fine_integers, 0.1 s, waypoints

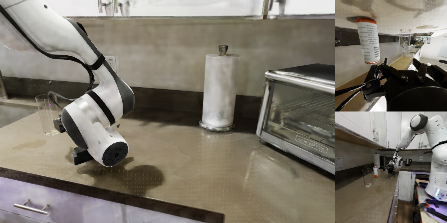R 536 61 121, 47 88 -4, -88 47 0, 88. Camera -1 -548 426, 84 39 -37, 42 -91 0
53619,6136,12099,-8568,14419,8270,8780

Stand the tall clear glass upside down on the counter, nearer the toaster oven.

52666,11757,12099,-9467,14115,8996,8780
